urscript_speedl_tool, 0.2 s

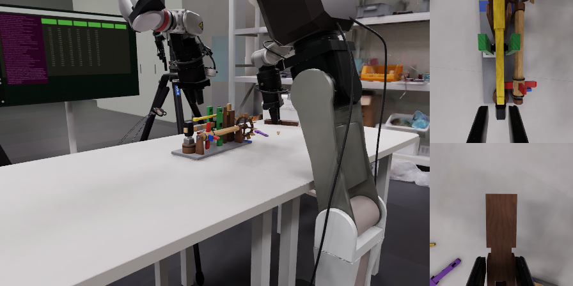R 233 225 1308, 19 98 -6, -35 1 -94, 33. L -64 132 1159, 15 97 18, 76 0 -65, 22. Camera 316, 0 24 97, 100 0 0

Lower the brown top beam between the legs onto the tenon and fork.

speedl(in_tool([-0.073, 0.065, -0.192, -0.16, -0.16, 1.19]), a=5) # right
rq_move(193) # right
speedl(in_tool([-0.222, -0.008, -0.054, -0.03, -0.20, 0.00]), a=5) # left
rq_move(191) # left
